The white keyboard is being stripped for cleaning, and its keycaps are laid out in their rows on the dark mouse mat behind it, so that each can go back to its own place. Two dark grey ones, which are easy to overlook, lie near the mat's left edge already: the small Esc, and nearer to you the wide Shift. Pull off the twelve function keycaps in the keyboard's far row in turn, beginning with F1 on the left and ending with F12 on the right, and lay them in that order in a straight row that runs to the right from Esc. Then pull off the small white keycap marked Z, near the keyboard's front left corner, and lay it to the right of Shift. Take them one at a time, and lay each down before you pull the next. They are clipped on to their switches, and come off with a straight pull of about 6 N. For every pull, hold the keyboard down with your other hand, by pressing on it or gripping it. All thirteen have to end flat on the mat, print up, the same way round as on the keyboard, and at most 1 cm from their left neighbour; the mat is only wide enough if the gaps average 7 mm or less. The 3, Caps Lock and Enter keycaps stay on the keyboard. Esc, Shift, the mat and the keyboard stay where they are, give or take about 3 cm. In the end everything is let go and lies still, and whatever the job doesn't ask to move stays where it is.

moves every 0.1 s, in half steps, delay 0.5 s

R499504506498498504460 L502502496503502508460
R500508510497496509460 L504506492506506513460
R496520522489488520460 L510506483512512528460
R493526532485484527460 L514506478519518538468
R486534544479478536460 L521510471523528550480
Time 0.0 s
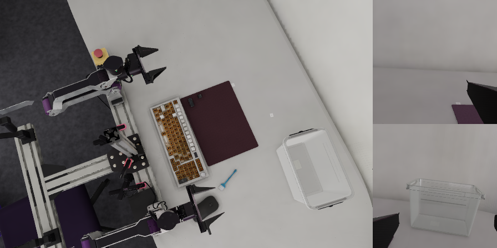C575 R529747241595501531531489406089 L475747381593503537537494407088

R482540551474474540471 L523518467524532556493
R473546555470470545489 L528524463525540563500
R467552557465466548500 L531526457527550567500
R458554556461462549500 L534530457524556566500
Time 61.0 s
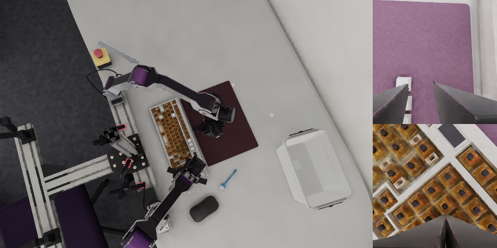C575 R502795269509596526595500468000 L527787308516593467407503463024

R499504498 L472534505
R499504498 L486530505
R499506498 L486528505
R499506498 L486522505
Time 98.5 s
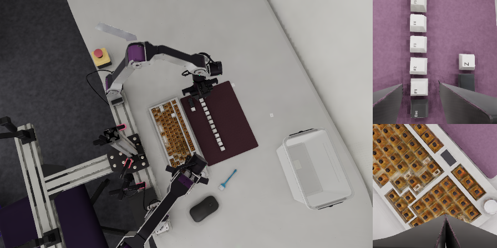C575 R502776269509597525594500467000 L518794354510593466407497464034

L482410537471496486500
L486436529478496489500
L492456523484496491500
L495478511492498496500
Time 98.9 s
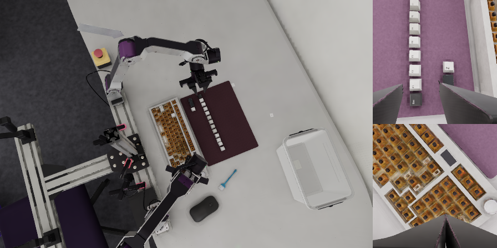C575 R502776269509597525594500467000 L515778356514587453406497465034

L499490506
L500496503
hold
hold
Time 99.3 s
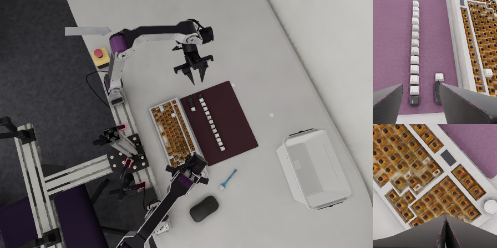C575 R502776269509597525594500467000 L512763361522575438407498464034

hold
hold
hold
hold
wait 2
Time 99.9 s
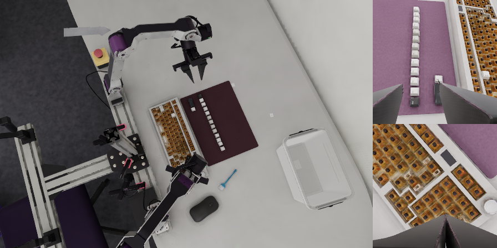C575 R502776269509597525594500467000 L512761362523574436407498464034

hold
hold
hold
hold
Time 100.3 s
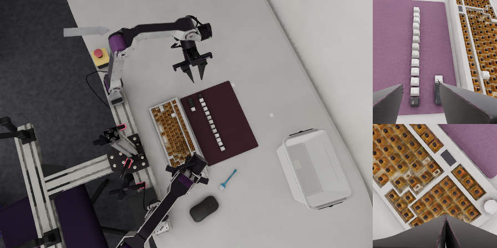C575 R502776269509597525594500467000 L512761362523573436407498464034

hold
hold
hold
hold
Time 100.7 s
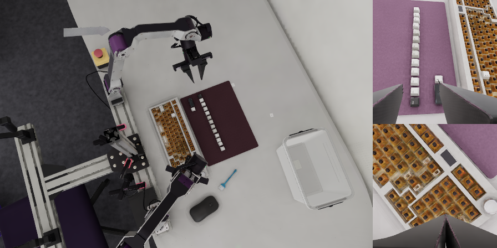C575 R502776269509597525594500467000 L512761362523573436407498464034

done
